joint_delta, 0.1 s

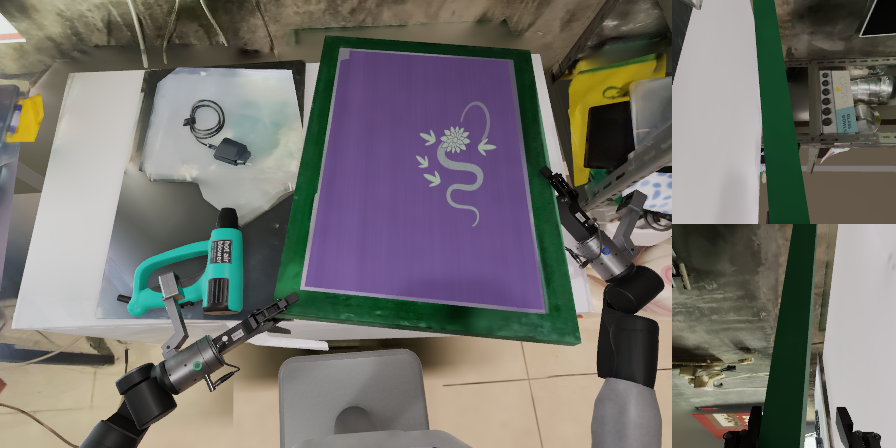R joints -8 37 23 -83 132 51 -5, 500 -377 91, 86 52 1, -3 7 -100, 56. L joints 59 62 -26 -134 -134 31 -13, 289 113 133, 48 -87 -8, 4 -7 100, 33. Camera 184 43 854, 32 -2 -95, -7 -100 0

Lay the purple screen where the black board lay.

R492521494491551487447454 L495504510500477505519467
